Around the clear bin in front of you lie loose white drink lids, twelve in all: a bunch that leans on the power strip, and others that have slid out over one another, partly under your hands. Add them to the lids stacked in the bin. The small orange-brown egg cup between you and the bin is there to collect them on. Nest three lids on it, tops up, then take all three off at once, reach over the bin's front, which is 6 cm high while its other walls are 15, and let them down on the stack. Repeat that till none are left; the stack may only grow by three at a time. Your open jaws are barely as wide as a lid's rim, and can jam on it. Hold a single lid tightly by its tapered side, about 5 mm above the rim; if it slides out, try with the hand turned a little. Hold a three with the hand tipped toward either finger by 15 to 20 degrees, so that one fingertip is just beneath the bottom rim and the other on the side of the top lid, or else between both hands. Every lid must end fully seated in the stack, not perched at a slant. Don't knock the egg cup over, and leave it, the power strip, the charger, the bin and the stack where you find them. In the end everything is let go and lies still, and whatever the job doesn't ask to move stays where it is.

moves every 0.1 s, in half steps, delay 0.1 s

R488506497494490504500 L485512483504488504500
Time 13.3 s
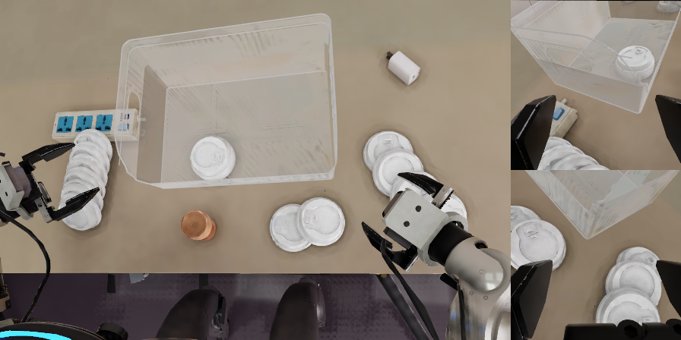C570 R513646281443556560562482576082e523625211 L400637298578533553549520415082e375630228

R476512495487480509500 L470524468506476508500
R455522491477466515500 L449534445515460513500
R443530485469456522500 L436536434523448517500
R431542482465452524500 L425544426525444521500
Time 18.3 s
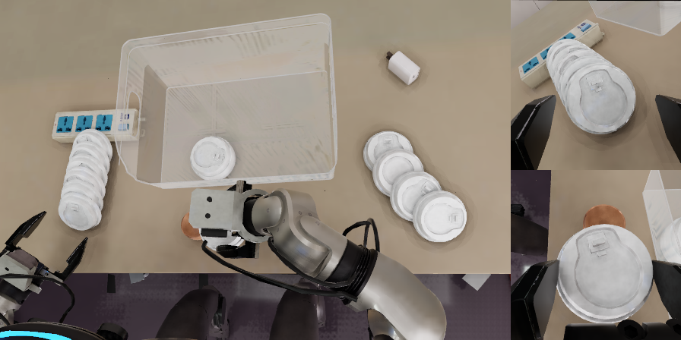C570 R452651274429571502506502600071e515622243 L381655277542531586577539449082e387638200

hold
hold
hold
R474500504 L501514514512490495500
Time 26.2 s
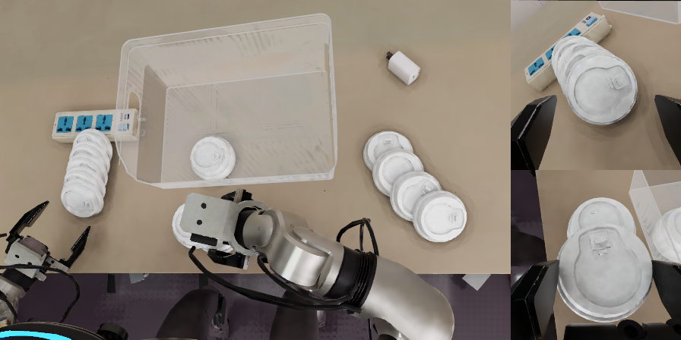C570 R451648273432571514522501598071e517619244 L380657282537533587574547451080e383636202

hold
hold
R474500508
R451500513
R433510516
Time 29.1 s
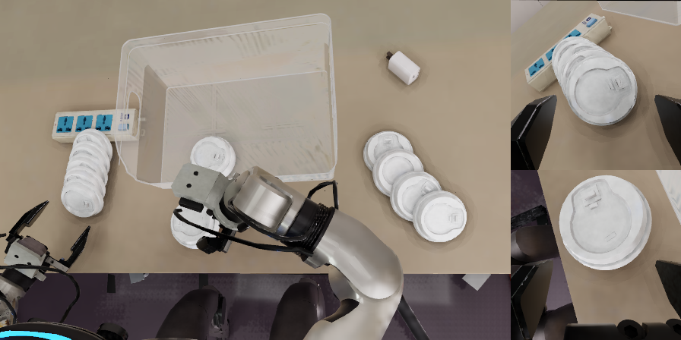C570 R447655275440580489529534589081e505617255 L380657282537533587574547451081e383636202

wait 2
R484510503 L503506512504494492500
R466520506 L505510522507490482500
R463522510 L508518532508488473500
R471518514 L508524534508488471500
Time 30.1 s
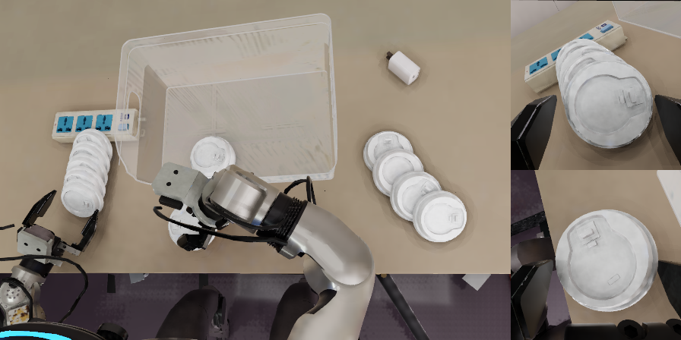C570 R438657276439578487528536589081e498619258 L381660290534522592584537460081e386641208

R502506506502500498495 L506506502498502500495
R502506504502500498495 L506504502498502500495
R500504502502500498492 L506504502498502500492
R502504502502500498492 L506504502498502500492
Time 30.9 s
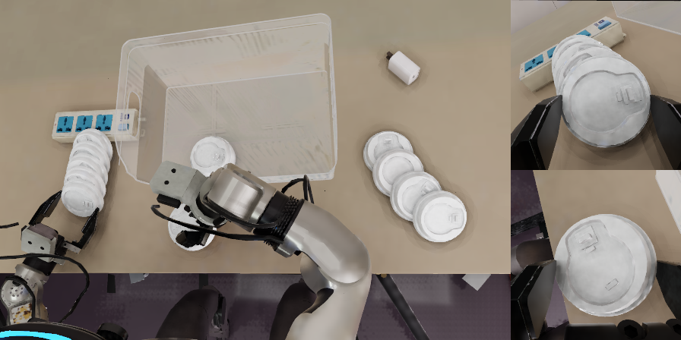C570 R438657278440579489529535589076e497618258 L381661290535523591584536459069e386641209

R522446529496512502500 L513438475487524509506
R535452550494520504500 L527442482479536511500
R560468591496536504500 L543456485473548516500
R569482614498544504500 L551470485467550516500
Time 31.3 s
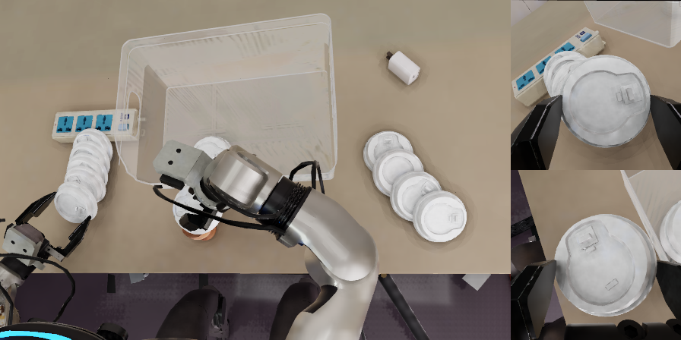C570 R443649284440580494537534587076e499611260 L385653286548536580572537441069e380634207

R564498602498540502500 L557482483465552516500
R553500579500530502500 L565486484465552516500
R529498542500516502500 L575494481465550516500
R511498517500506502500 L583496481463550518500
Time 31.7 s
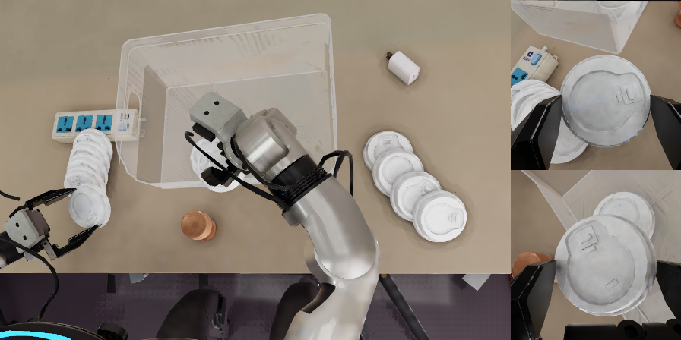C570 R453649300440580507554535577076e498607261 L395650283564557552543530415069e372624214

R500496504 L597502478461548522500
R496494502 L607506476459546524500
R498496502 L606514472461538524500
R496494500 L598520470463530522500
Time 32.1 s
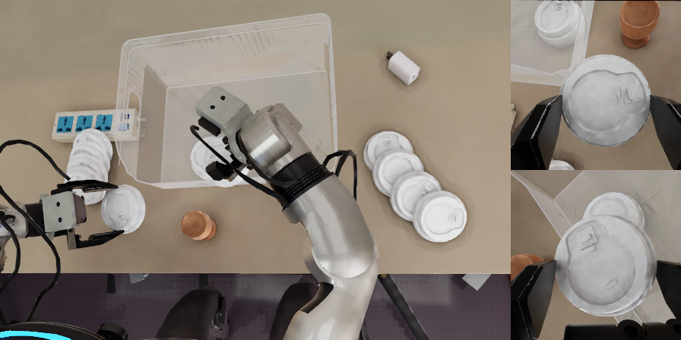C570 R454649301440580507555535576076e498607261 L414647281566573519510517402069e370617229

R498496500 L572526472467520520500
R498496500 L551524477473516518500
L519518487483506511500
L504508498492500506500
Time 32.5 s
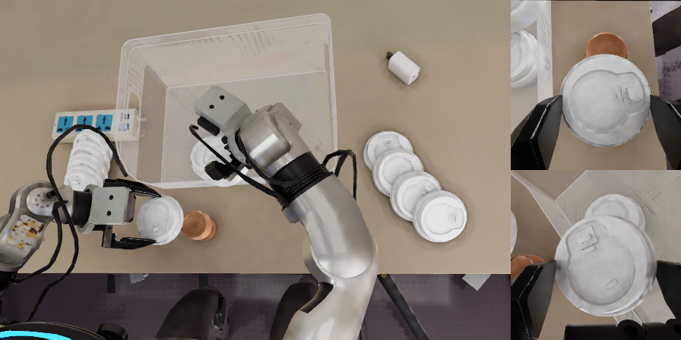C570 R454649301440579507555535576076e498607261 L427650276559580497493501400069e374616242

L496502504
L498498508
L499494510
L499494512
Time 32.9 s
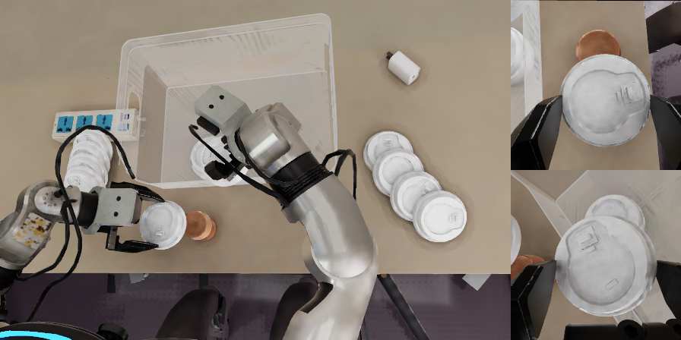C570 R454649301440579507555535576076e498607261 L428651275557582494493497400069e374616244

L499494510
L500496508
L500496504
hold
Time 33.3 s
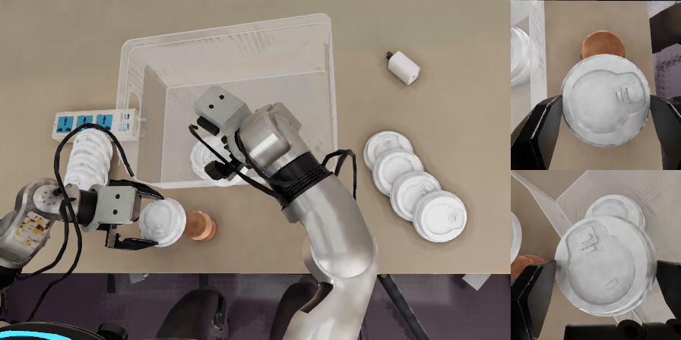C570 R454649301440579507555535576076e498607261 L428650276558582495494498400069e375616244

hold
hold
hold
R475504518498512502500 L524502499
R452510533498524504500 L546502497
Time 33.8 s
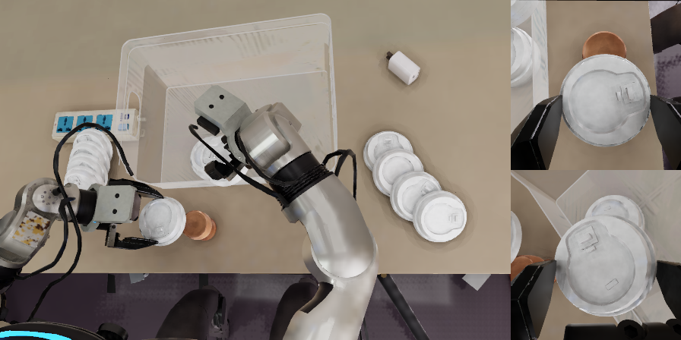C570 R453648302440579508555534576076e497607261 L428650277558581496494499400069e375617245

R442522540494530506500 L564510492500500500500
R448532537494528506500 L562520490
R469546524496518504500 L540532492
R491558513500510500500 L516538493
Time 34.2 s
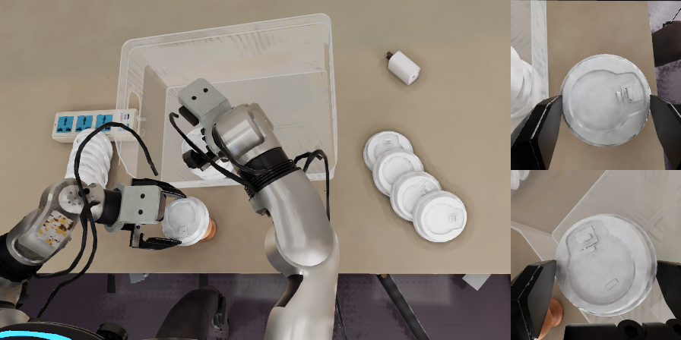C570 R443652308438577515564538566076e487609263 L438651276559581496494500400069e380620250

R502552506 L502538496
R502544500 L502532496
R502528498500498496514 L502520498500502502514
R502518496498498496507 L502510498500502502512
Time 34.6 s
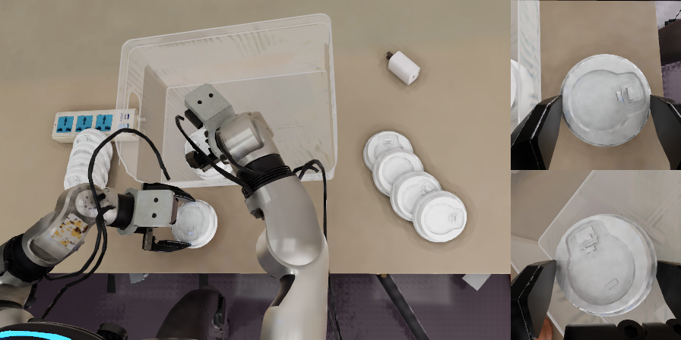C570 R443659309438577518566539564076e485612263 L439656276558581496495499400071e381623250

R502512496498498496505 L502506496500502500508
R502508496 L502502498
R508508492 L480484497
R513508487 L456466501
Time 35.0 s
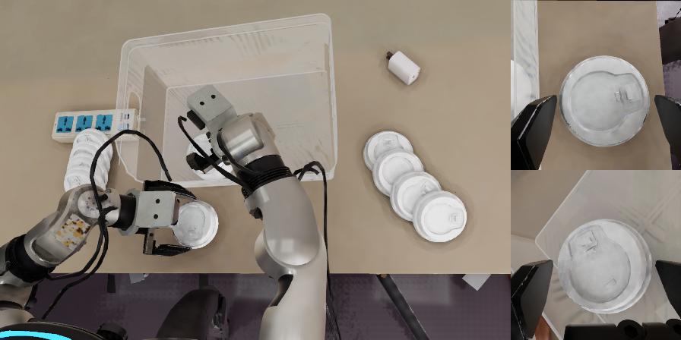C570 R443660309438577517566539564081e485613263 L439657276557582496494500400080e380623248

R513480485502498500500 L421462493515484491500
R503448484502498506500 L407466484529470480500
R506426470511500515500 L399470488545458475500
R515424455519500521500 L410458509560454472500
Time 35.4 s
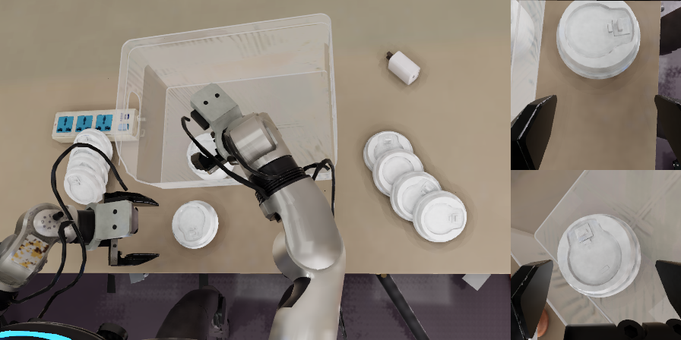C570 R447656308439577520567536565081e492614261 L422656273559580509510504401080e372619233

R554434439527506518500 L408458532567450474500
R580442429531508512500 L397462546569448480500
R608454423532512506500 L389478553561446482500
R612454425534512506500 L389492551553446481500
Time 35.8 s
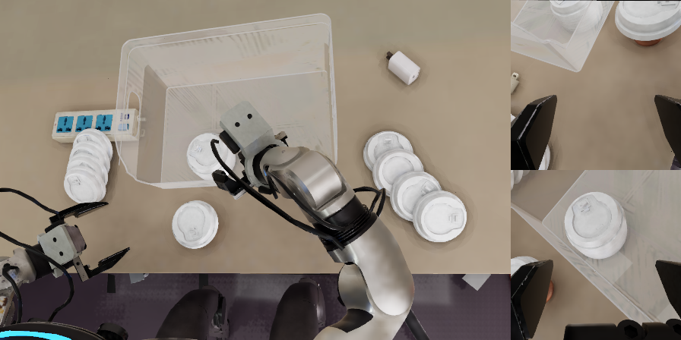C570 R461649298437570534570532564081e510620248 L406651277561558554545531416080e374624208

R616460431534514506500 L389506551547448481500
R616460437536514506500 L389516551543450479500
R623466451538516504500 L412530537527468486500
R632468462542518501500e509486357 L435542522512484493500
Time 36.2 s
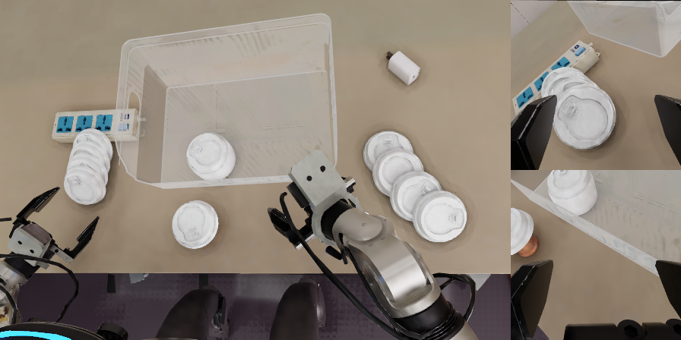C570 R483647283440563550576525560081e525619223 L386652287544531584572544446080e381635205

R641474476546518499500e489506382 L468534506
R653484481544520495500 L490522497
R663504482540522492500 L504510492
R663522478534522492500 L506504494
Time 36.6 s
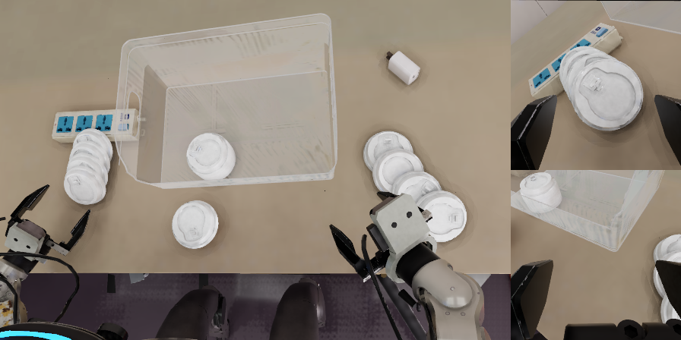C570 R507645278446548569582515555081e524620203 L380656290540528587575545451080e382638210

R657540473526522492500 L506504494
R650552467520520495500 L506504494
R610558469510514495500 L506504496
R572566468500508498500 L504500498
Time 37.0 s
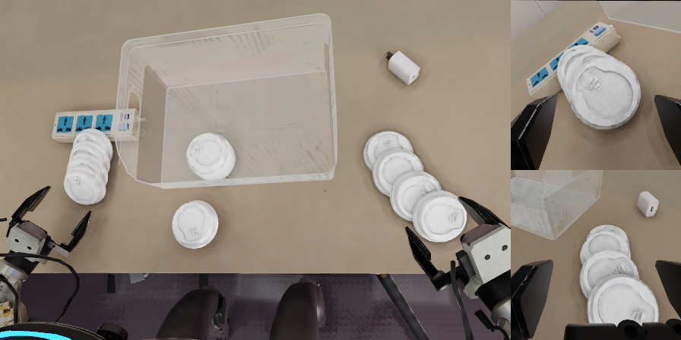C570 R532649276455534583588503547081e522626203 L380657289541529587574545450080e382638209

R532550472492502498500
R517532477492502498500
R505518482492500498500
R503512488
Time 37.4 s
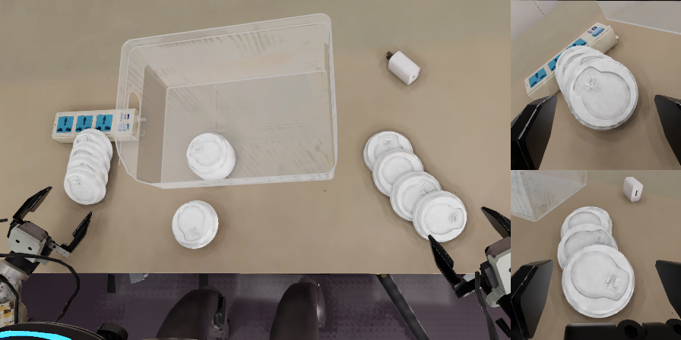C570 R538655274457534584589502545081e521628209 L380657289541528587574545450080e382638209

R501512488
R501510488
R501506490
hold
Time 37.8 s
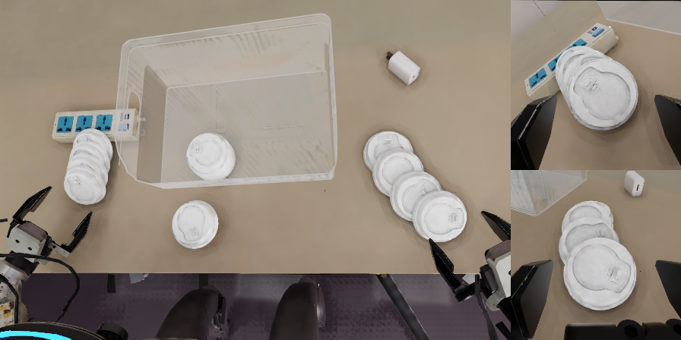C570 R539657272457536583589502545081e521628208 L380656289541528587574545450080e382638209

hold
hold
L503506510504494494500
L505512522509490485500
L506520532511486479500
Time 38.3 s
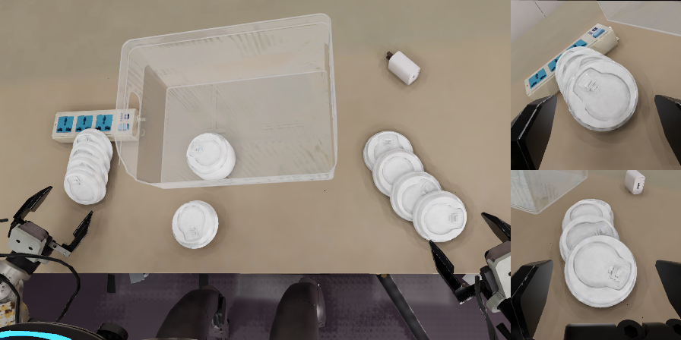C570 R539657272457536583589502545081e521628208 L381657290540526588576544452080e383639210

L506526534511486479500
L504528528505492488500
L503528522
L501520512
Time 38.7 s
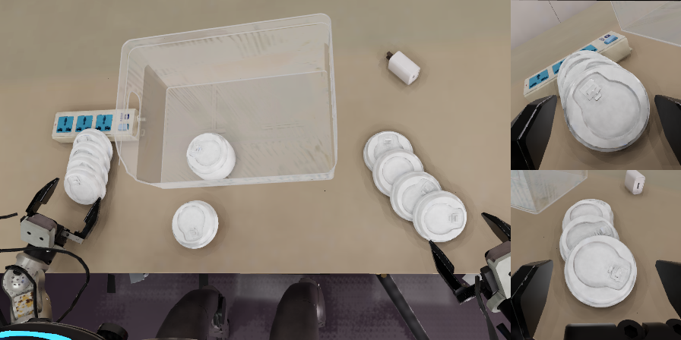C570 R539657272457536583589502545081e521628208 L382660295537516592584538460080e386643215

L504512506
L504506502498500500495
L506504504498502500495
L504502504500502500492
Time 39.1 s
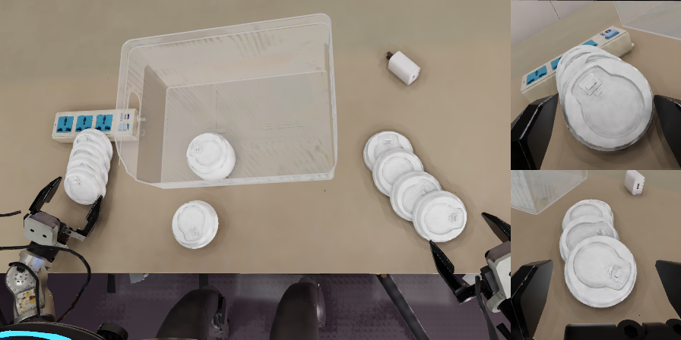C570 R539657272457536583589502545081e521628208 L381661296536516592584537460078e387643216

L504504502500500500492
L504502502500500500492
L502500502500500500492
L501474488494508504495
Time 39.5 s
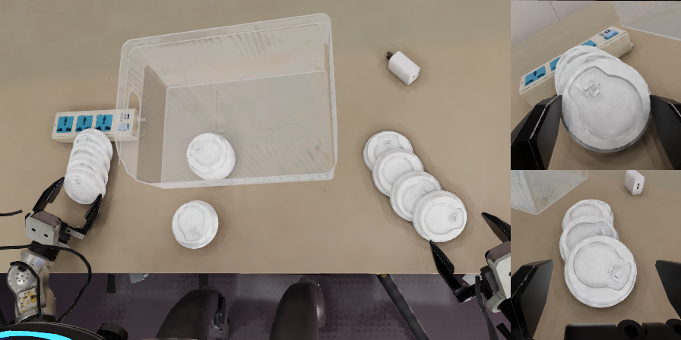C570 R539657272457536583589502545081e521628208 L382661296536516592584537460070e386643216

L500450474490514507495
L522430471483530509506
L545426477475542512500
L567438478467552514500
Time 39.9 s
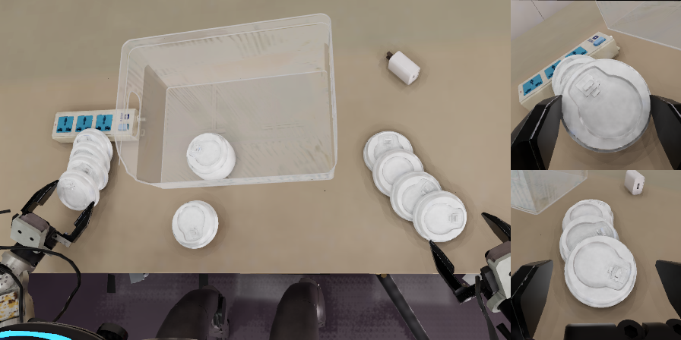C570 R539657272457536583589502545081e521628208 L384654292546527584575538446070e381638213

L579450475463556516500
L585460473461558514500
L589464473461558516500
L592474468459558516500
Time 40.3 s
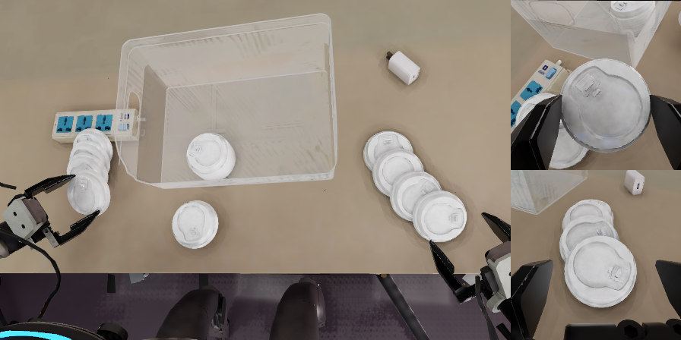C570 R539657272457536583589502545081e521628208 L397646288567550555546531417070e373626218

L594482464457556519500
L602508456455552523500
L607532450456550527500
L589548453463538524500
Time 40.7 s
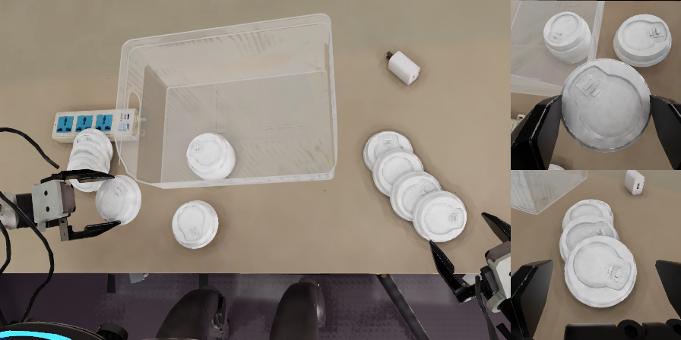C570 R539657272457536583589502545081e521628208 L415642283571568517510515402070e370617231

L564552460469524522500
L529538476481510515500
L510516491492502506500
L496504502
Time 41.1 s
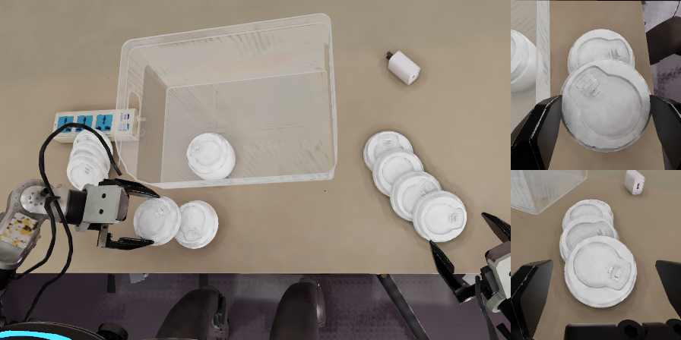C570 R539657272457536583589502545081e521628208 L427649276565576494493499400070e373617241

L498498506
L499494510
L499494510
L499494510
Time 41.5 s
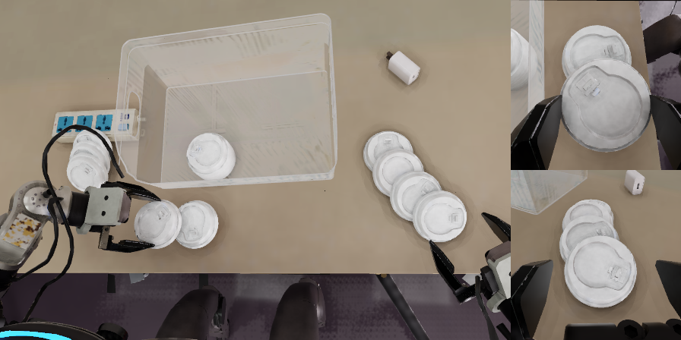C570 R539657272457536583589502545081e521628208 L427650275565576494493497400070e373617241

L498494508
L500496504
hold
hold
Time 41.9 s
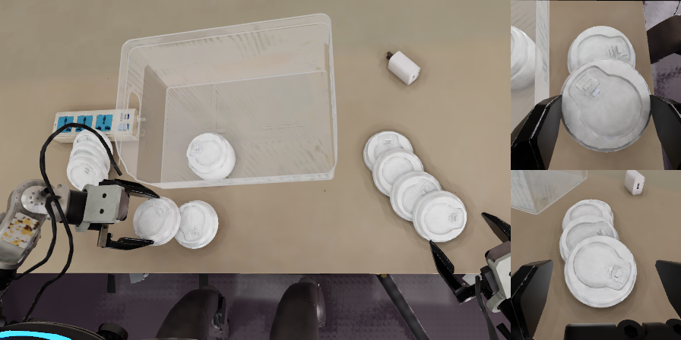C570 R539657272457536583589502545081e521628208 L426649276565576495494499400070e373617241

hold
R495510510498512500500 L526502498
R491520519494522502500 L550502499
R484528527494528502500 L568512494498500502500
R482532531494530504500 L570522492498500506500
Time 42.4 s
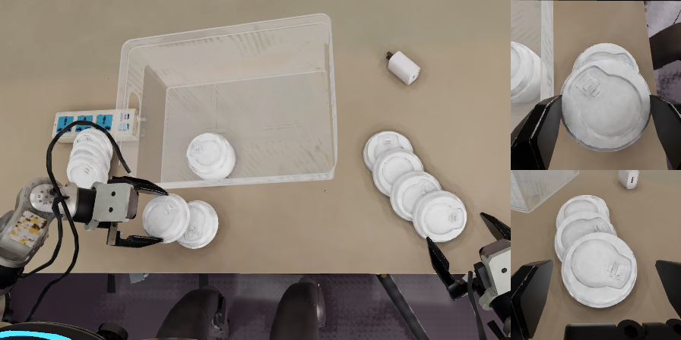C570 R538659274464538585593503538081e520629206 L432648277566575496493501400070e375619244

R485534523496520502500 L544536491496500506500
R489532517498510500500 L518544493496498506500
R496524508 L498542496
R498516502 L500534496
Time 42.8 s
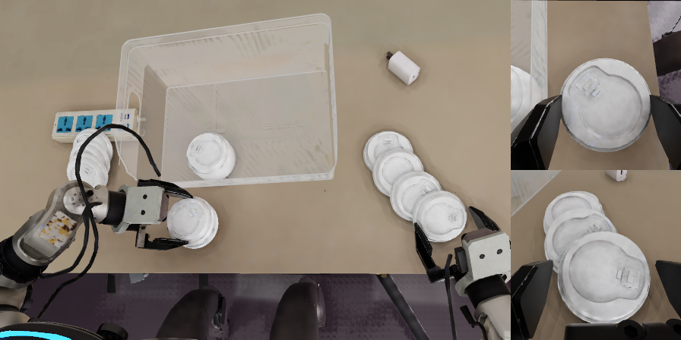C570 R536663278473539588596506527081e518632204 L440653276565576496494500400070e380623249

R500508498498500498495 L500522498500502500514
R498504500498500500495 L502512496500502500512
R498504500498500500492 L500506496500502500508
R500504500500500500492 L500506494
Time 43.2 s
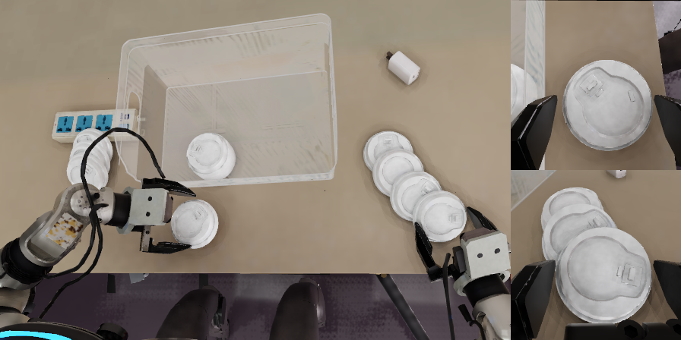C570 R536664278473539588596506527077e518632205 L440655277565576497494501400080e379624248

R500502500500498498492 L478486497
R500500500500500498492 L456468499498498500500
R502474492498494498492 L421452511512480493500
R503446488498488496495 L403448520525466486500
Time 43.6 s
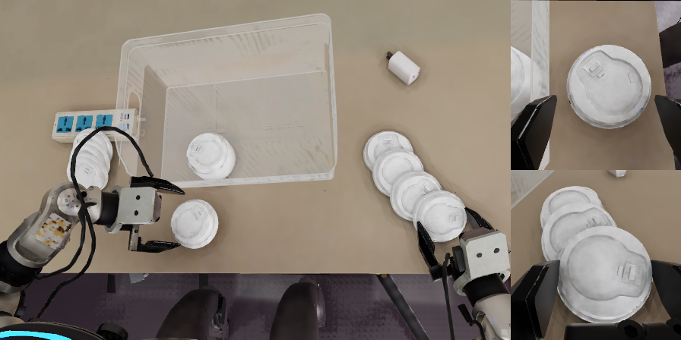C570 R536664277473540588596505527070e518631204 L433653277563577499497501400081e377621244

R479426487498476494495 L398450530541454482500
R449418493500468496506 L404444544551450479500
R401426492500460496500 L403454550557446479500
R369432492502458496500 L397462554557444481500
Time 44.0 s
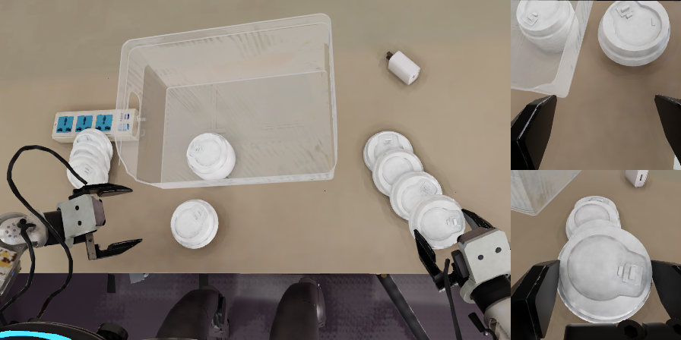C570 R531655274463546581591502541070e521625200 L415649280566569530526516405081e370619225

R347436491504456496500 L389486553555442485500
R343438491504454496500 L385504549551442487500
R343442489502454496500 L384526543545444487500
R343448487498454494500 L382540541541444488500
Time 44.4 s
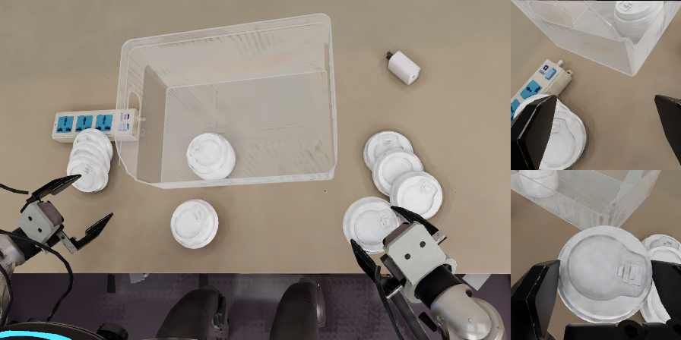C570 R506645273444547568577499564070e523619197 L397648289555545571561537430081e375629212

R341462487494454492500 L408548534526464494500
R337476486491452490500 L435552524512482499500
R341506489483450485500 L469536510
R345534491475450479500 L490524499
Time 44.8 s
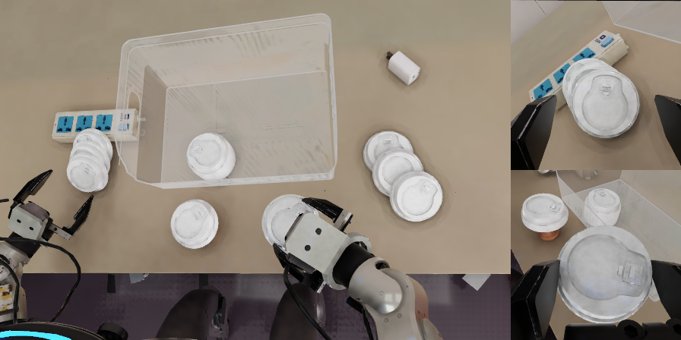C570 R477636273430551550554492584070e526615210 L381654296539530587575544451081e380637213

R371568494466456474500 L502510494
R393594488460462468500 L506504496
R438586494468476470500 L506502496
R464562504480486475500 L506502496
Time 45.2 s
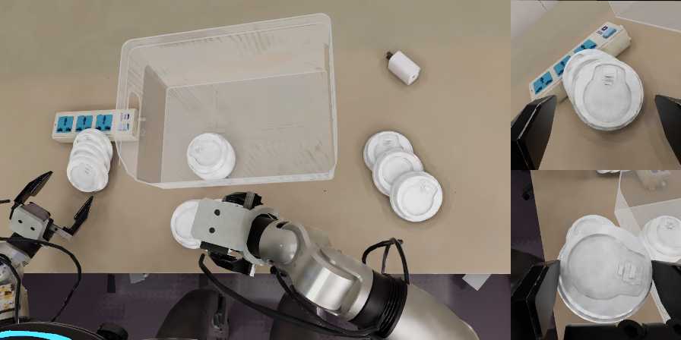C570 R453642273426564521526497597070e521617237 L380656296538531587575544451081e380637214

R490534507491496487500 L504502496
R496512508498498494500
R502502508
R500498508
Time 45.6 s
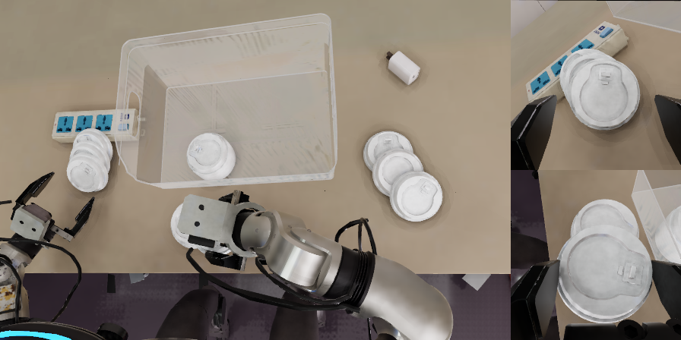C570 R450648273431571514521502598070e516619244 L381657296539531587575544450081e380637214

R498496508
R498494508
R498494506
R498496504
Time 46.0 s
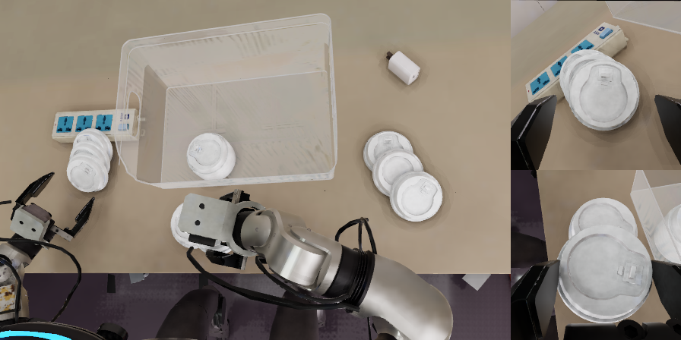C570 R450648273431571514522502598070e516618244 L381656295539531587575544450081e380637214

R498498502
hold
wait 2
R474500508
R451500513
